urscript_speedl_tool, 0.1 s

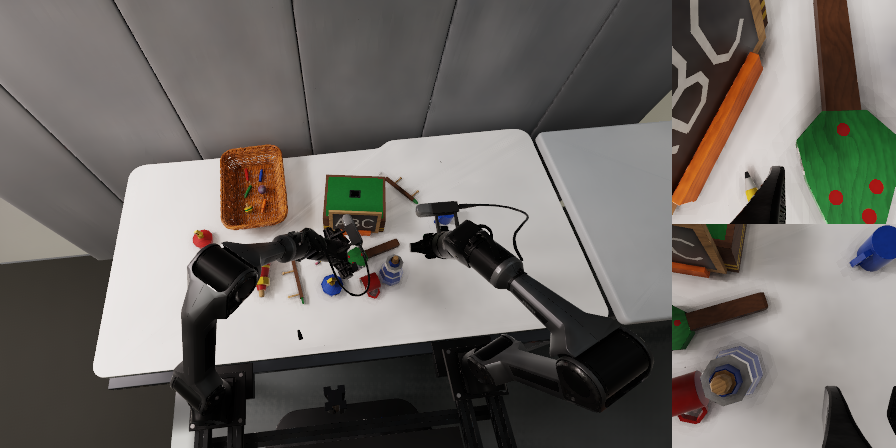R 223 789 361, 3 91 41, 100 -6 6, 28. L 30 933 395, 52 82 22, 38 1 -93, 77. Camera 982, -1 88 47, 100 1 0

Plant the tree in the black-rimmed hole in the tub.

speedl(in_tool([0.000, 0.000, 0.000, 0.00, 0.00, 0.00]), a=5) # right
rq_move(180) # right
speedl(in_tool([0.001, 0.008, 0.077, 0.00, 0.00, 0.00]), a=5) # left
rq_move(59) # left
